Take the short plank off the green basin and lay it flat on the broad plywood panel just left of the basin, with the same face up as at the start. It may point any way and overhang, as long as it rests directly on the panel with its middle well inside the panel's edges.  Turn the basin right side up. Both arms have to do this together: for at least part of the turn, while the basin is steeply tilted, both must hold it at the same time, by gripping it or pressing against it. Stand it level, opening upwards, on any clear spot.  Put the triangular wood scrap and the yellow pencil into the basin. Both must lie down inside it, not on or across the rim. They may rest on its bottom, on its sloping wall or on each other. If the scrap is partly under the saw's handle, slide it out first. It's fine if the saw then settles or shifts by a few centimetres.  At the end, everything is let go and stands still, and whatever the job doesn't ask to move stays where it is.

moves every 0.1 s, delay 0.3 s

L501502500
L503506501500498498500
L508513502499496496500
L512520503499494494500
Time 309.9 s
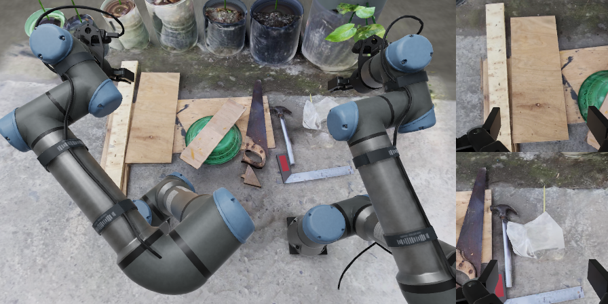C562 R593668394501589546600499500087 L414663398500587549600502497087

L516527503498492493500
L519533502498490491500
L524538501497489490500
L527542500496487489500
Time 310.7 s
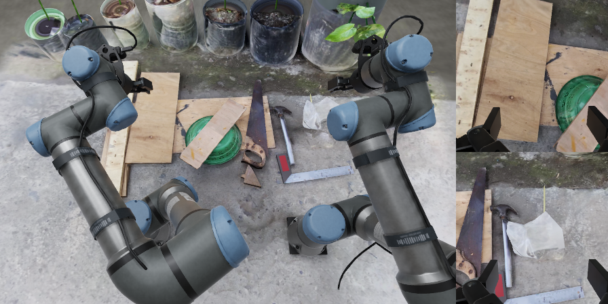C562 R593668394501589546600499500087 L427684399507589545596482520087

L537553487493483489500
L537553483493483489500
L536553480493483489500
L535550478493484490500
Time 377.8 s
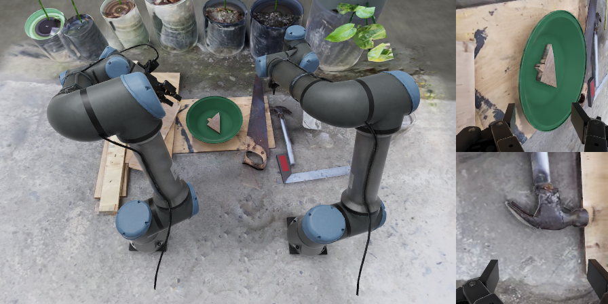C562 R579752459502599486400502501087 L447734432572568486567427487060

R526504497
R506502499
hold
hold
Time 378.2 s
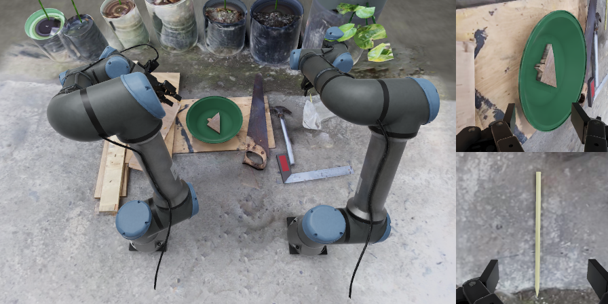C562 R605754457500599483400500501087 L447734432572568486567427487060

R501502500
R501502500
hold
hold
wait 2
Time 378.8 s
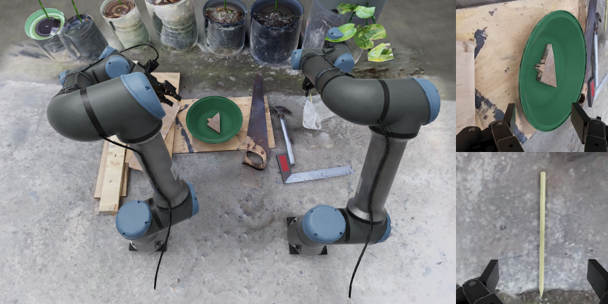C562 R605755457500599483400500501087 L447734432572568486567427487060

R499506499500501500482
R499512499500501500482
R498516498500501500464
R498517499499501500478
R498517499499501500481
R498517499
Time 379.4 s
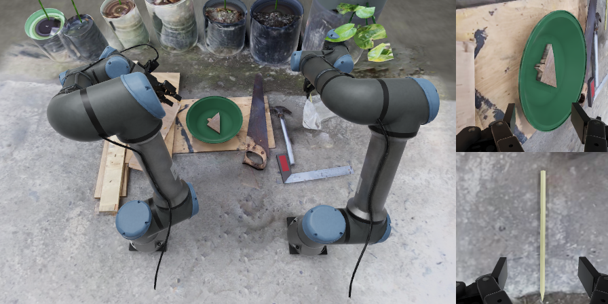C562 R605759457500599483400500502061 L447734432572568486567427487060

R498514500
R498513499
R499510500
R499509499
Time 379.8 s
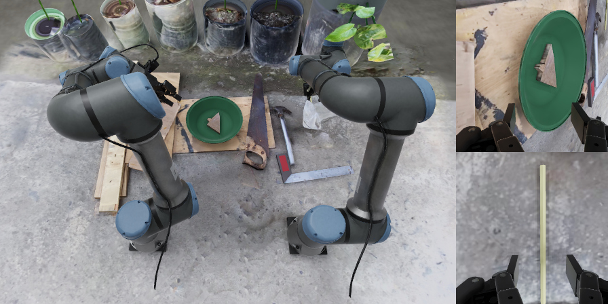C562 R604764457500598482400501503050 L447734432572568486567427487060

R499506500
R499503499
R499501500500500501460
R499500500500500501460
